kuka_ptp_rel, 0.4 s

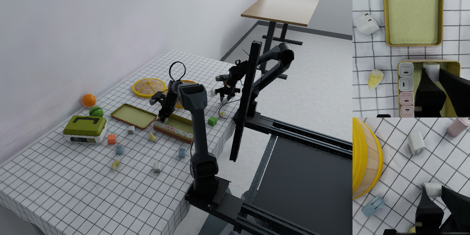R joints 19 54 -13 -26 45 92, 132 -329 32, 20 -24 -95, -82 -58 -3, 34. L joints -46 117 -84 18 48 -54, 346 12 42, 32 -2 -95, -5 -100 0, 29. Camera -213 932 875, 37 -70 -61, -88 -47 1

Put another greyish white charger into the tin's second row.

R: PTP_REL {A1 -0.31, A2 -0.15, A3 0.04, A4 0.22, A5 0.04, A6 -0.44}
R: GRIP(21.8)
L: PTP_REL {A1 -0.11, A2 -0.05, A3 0.13, A4 0.04, A5 -0.02, A6 -0.14}
L: GRIP(17.8)
